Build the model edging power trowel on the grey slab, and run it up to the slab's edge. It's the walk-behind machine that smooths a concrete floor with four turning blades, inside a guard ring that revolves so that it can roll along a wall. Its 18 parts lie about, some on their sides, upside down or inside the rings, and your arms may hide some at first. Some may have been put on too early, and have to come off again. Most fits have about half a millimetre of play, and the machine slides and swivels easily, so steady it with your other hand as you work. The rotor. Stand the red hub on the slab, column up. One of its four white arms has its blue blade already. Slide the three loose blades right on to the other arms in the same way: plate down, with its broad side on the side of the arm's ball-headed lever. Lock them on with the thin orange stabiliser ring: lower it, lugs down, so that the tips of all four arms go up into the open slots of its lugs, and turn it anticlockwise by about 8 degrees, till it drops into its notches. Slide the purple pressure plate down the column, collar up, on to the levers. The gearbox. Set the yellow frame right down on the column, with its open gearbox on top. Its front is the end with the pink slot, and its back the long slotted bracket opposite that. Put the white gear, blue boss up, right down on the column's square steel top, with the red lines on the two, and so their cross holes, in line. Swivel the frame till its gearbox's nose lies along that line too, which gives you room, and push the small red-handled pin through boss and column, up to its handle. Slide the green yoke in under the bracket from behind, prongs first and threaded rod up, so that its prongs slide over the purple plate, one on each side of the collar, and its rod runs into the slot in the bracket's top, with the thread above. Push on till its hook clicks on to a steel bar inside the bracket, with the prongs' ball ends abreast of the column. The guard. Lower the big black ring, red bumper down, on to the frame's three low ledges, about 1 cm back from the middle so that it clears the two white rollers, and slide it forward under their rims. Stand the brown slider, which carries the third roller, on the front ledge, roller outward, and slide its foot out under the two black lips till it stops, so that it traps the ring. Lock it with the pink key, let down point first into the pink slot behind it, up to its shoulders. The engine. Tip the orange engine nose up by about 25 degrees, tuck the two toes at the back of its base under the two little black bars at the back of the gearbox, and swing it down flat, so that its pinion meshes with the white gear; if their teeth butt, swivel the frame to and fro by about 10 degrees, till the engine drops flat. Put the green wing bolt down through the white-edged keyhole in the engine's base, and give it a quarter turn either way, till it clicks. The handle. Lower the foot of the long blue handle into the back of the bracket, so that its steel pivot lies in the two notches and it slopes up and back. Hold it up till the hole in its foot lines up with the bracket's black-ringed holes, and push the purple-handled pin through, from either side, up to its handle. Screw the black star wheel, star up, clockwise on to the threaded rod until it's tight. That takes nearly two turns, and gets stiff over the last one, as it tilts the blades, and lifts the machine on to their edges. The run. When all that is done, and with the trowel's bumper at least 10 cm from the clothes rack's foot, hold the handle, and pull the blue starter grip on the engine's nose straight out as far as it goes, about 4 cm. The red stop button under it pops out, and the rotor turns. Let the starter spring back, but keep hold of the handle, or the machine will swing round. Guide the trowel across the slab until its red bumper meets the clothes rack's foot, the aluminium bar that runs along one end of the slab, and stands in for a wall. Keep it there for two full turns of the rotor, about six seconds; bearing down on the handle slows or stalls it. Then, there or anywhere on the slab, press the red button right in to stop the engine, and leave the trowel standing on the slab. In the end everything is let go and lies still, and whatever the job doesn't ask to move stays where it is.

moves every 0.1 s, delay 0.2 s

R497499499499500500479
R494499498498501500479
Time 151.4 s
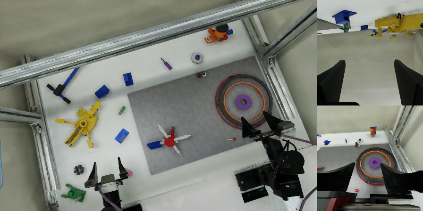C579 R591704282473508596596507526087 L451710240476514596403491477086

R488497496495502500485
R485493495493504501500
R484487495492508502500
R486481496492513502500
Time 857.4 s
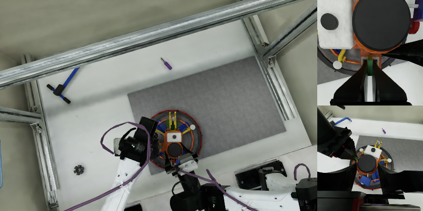C579 R514702250462526589592501539063 L498711251509600501502501400008

L498499501501500500516
L496499500
L495500500
L494500500
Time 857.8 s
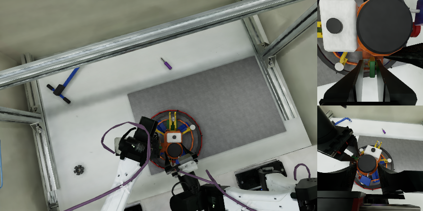C579 R513702250462526589592501539063 L499711252511599502502502400024

L494500500
L494499500
L495498499
L495492499
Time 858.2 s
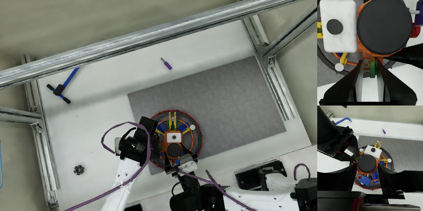C579 R513702250462526589592501539063 L499711252511599502502502400024

L495485498
L495471498
L495458498
L494452497
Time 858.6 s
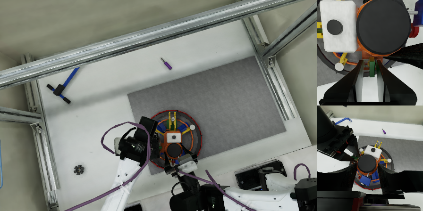C579 R513702250462525589592500539063 L499710252511599502502501400024

L492453493
L488467491497499503500
L486480493497499504500
L476497503499496505513
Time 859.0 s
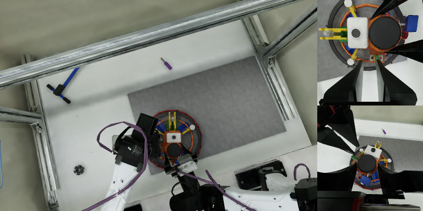C579 R513702250462525589592500539063 L500696254512599506502506400024

L468506514502493506513
L461511525505491506509
L459515530507491507500
L461517532508492507500
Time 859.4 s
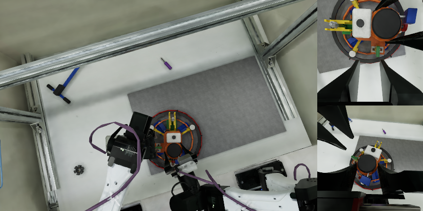C579 R513702250462525589592500539063 L494693255509599506507505400036

L471514525507494506500
L471515526507494506500
L469516528507494506500
L463518533507492506500
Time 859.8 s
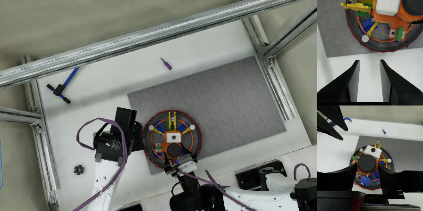C579 R513702250462525589592500539063 L484696263504599514516513402036

L469516528506493506500
L469518528506493506500
L469518528507493506500
L463519533508492506500
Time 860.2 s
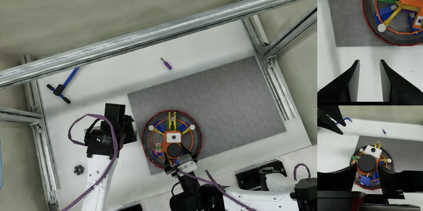C579 R513702250462525589592500539063 L475699270499598520524520405036

L467517528506493506500
L467517529506493506500
L467517530507493507500
L463518533508492507500
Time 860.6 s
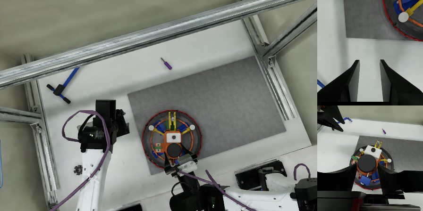C579 R513702250462525589592500539063 L466702278494596526531527409036

L466517527506493506500
L466516528506492506500
L466516529507492507500
L461517533508491507500
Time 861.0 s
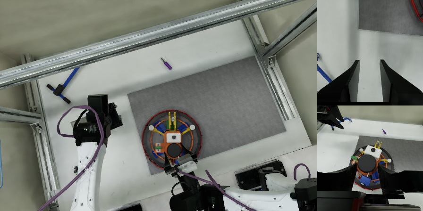C579 R513702250462525589592500539063 L458706285488594531536533413036

L466514528507492506500
L465513529508491506500
L464511532509491506500
L460511536510489507500
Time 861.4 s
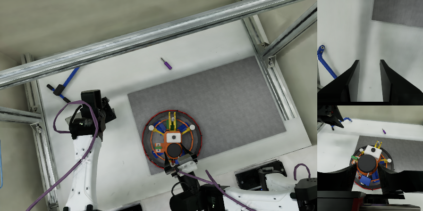C579 R513702250462525589592500539063 L450710292483592535541539417036

L465510531509490506500
L463506533510490506500
L462502536512490507500
L457502540513488507500
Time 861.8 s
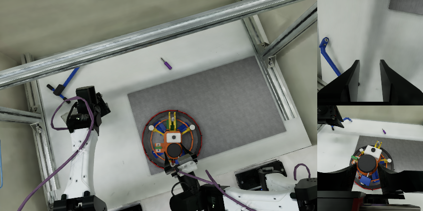C579 R513702250462525589592500539063 L441716299477590537545544422036

L463502534511490507500
L463503533511489507500
L462502534511489507500
L456502540513488507500
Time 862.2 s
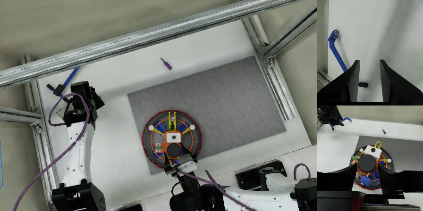C579 R513702250462525589592500539063 L433719307470586542549551429036

L461501533511489506500
L460503531511489506500
L463501529511489507500
L463498532511490507500
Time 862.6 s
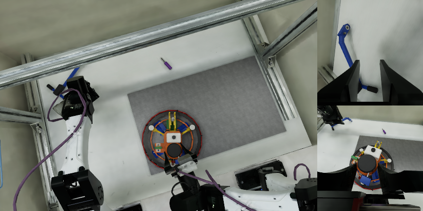C579 R513702250462525589592500539063 L424722315463582545553558437036

L465500529510490506500
L471498521508492505500
L474497517508493505500
L477496515507493505500
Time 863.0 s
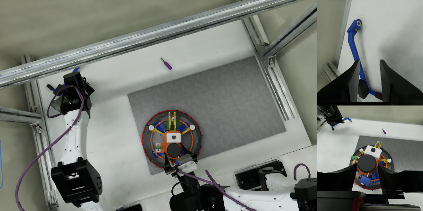C579 R513702250462525589592500539063 L417724322458577547555563445036

L478496516507494505500
L478497515506494504500
L480498513506494504500
L480498512506494504500
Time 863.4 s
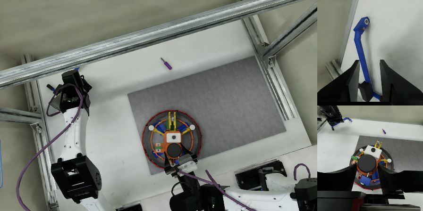C579 R513702250462525589592500539063 L414725325454575548555566449036

L480497512506494504500
L481497512505495504500
L482496510505495503500
L485496507504496503500
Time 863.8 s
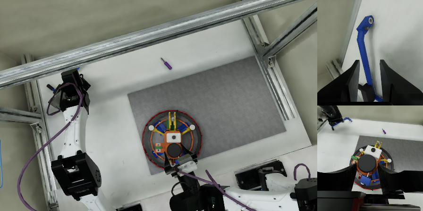C579 R513702250462525589592500539063 L411726327453574548556568452036

L487496505504496503500
L488496505504497503500
L488496505503497503500
L489497505503497503500
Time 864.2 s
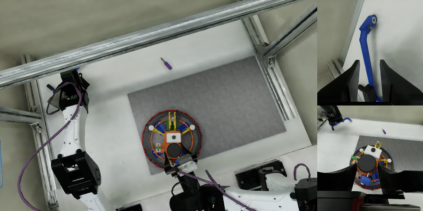C579 R513702250462525589592500539063 L410726328452573549556568453036

L490498504503497502500
L493498503502498502500
L496498502
L498498501
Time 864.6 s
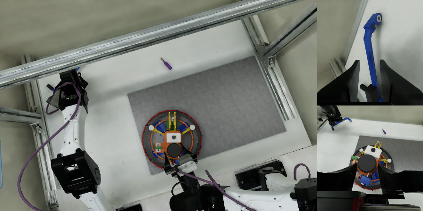C579 R513702250462525589592500539063 L408725329449571549556570456036

L500498501
hold
hold
hold
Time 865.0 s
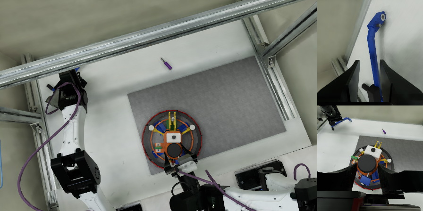C579 R513702250462525589592500539063 L407725329448570549555571457036

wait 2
L498506503
L495511506
L495511505
L494514504
L494511503
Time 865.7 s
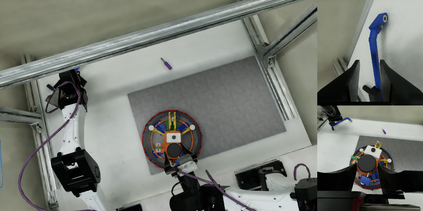C579 R513702250462525589592500539063 L406726331448570550555572457036

L495507506
L496507506
L497506505
L498506505
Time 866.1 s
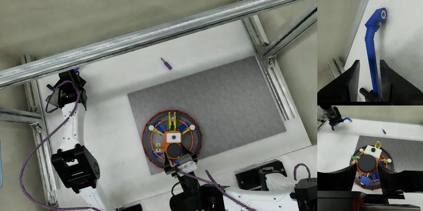C579 R513702250462525589592500539063 L404729332448570548556571457036

L498506505
L498505505
L499504504
L500502503
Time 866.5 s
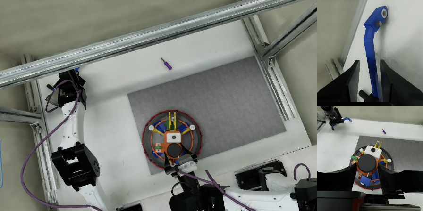C579 R513702250462525589592500539063 L403731333447570548556571457036

L501500503
L502499503
L502500502
L502501501
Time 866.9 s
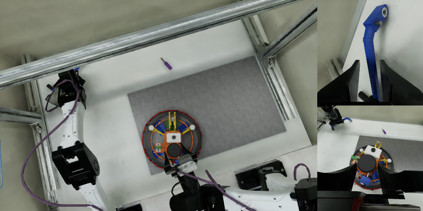C579 R513702250462525589592500539063 L402732333447570548556571458036

L502501501
L502501501
L502501500
L501501500
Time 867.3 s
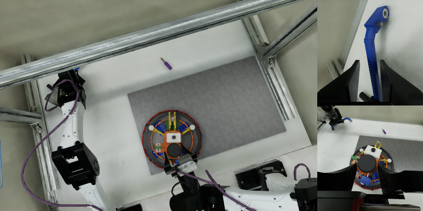C579 R513702250462525589592500539063 L402732334448570549555571457036

hold
hold
hold
L500501499500500500464
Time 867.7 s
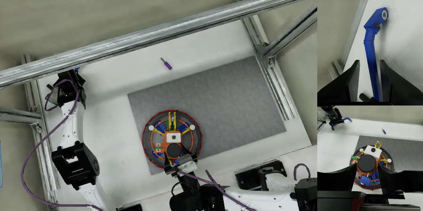C579 R513702250462526589592500539063 L403732334449570549555571457036

L500501499500500500464
L500501499500500500477
L501504497498500499487
L502504497498500499487
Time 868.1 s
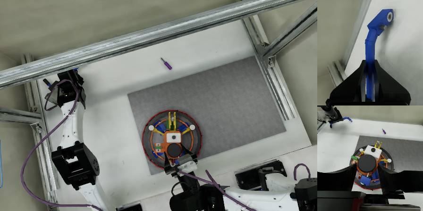C579 R513702250462526589592500539063 L402731335448569551555572458014

L502504497498500499487
L501503498
L501503498
L501503498
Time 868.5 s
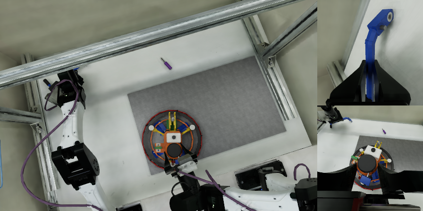C579 R513702250462526589592500539063 L402731334449569550555572457014

L501503498
L501503498
L501503498
L501502498
L501502498
L501502498
L501502499
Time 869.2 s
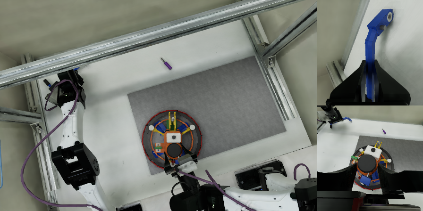C579 R513702250462526589592500539063 L402731334449570550556571458014

L501502499
L501502499
L500502499
L500502499
L500502499
hold
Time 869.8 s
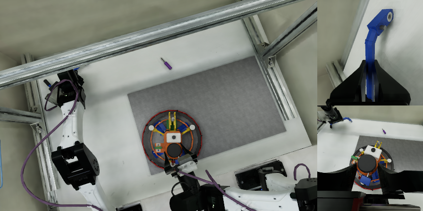C579 R513702250462526589592500539063 L402731334449570550556571457013

L500502499
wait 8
L501494499
L502486500
L503477500
L504466501
L507463500502503502490
L510459500505505503490
L519454498508511505490
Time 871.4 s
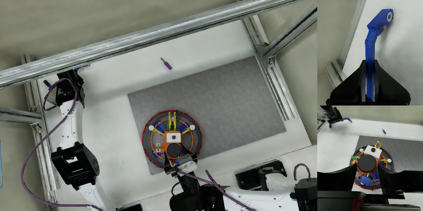C579 R513702250462526589592500539063 L403731333450573547556569454013

L529449496510516506490
L538443498514521508490
L544437504517525509490
L535438513519520508490
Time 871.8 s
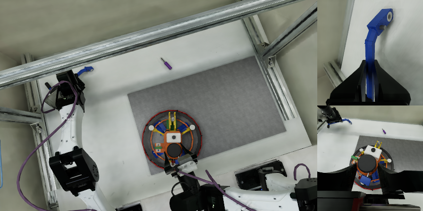C579 R513702250462526589592500539063 L407730327453574548550567445013

L522439521520513506490
L522434521522514506490
L528430515523517507490
L525431514523515506490
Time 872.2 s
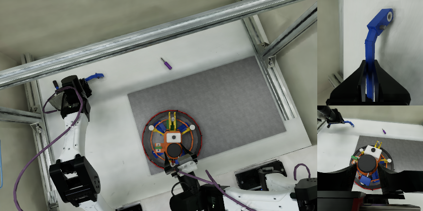C579 R513702250462526589592500539063 L417729323461574555537568436013

L518428520523510505490
L509432526523505504490
L518434519523510504490
L530432513523516505490
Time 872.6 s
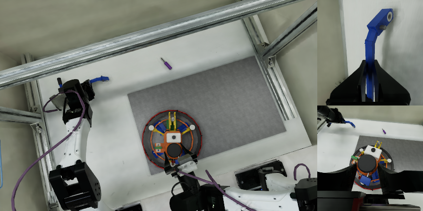C579 R513702250462526589592500539063 L423726321467571562527570434013

L528433513523514505490
L521430518523510504490
L511432523523505503490
L518433517523510504490
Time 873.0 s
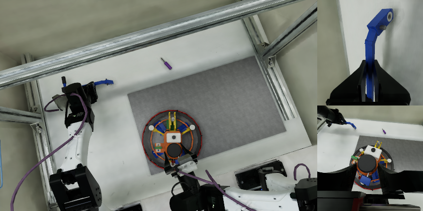C579 R513702250462526589592500539063 L428724319473570566518571432013

L530432511523516505490
L528432511523515504490
L522431516523511503490
L525429516525513504490
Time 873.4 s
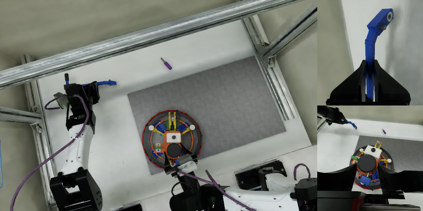C579 R513702250462526589592500539063 L432722318478568570510573433013

L533431510524518505490
L530434509523516504490
L537429509524519505490
L527431513524514503490
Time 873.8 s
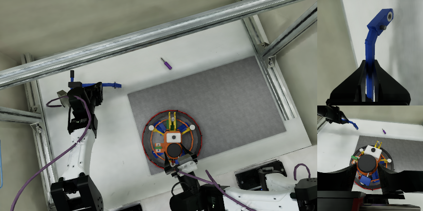C579 R513702250462526589592500539063 L438719316486565575500576435013

L533433508524518504490
L539433506524521505490
L533436507523518504490
L539433505524520504490
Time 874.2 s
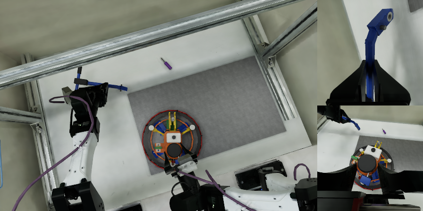C579 R513702250462526589592500539063 L446716315496561579488578439014

L542432504525522504490
L534436504523518503490
L539435503523521503490
L542435501524523504490
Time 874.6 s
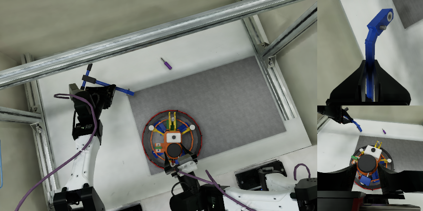C579 R513702250462526589592500539063 L454712312509558581475580446014

L548435498524526505490
L540438500523521503490
L541439498522522503490
L542441496522523503490
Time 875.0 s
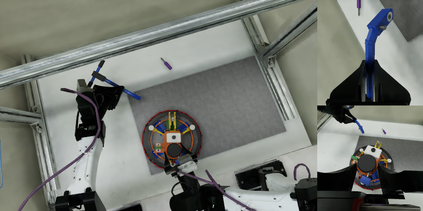C579 R513702250462526589592500539063 L464709310523554581462582457014

L548442493522527504490
L553440491522529504490
L542441495521523502490
L541439496522523502490
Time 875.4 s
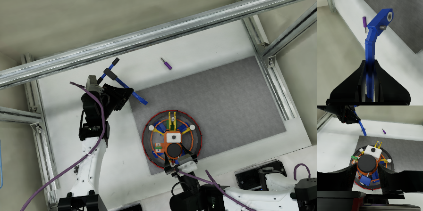C579 R513702250462526589592500539063 L474707307537551577451582469014

L541437496522524502490
L547437494523527503490
L540440496521522501490
L541444494520523501490
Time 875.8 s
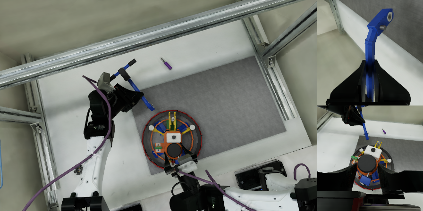C579 R513702250462526589592500539063 L484705304551550570443581484014

L542449492519524501490
L544449492519525501490
L540452494518522500490
L536460494516520499490
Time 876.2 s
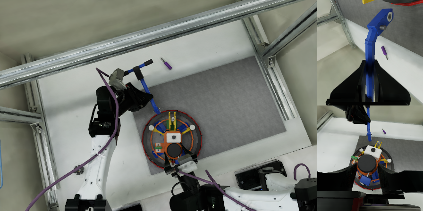C579 R513702250462526589592500539063 L493700301562548562438578502014

L531466495513518499490
L528469497512516498490
L528469498512515498490
L524470498511512497490
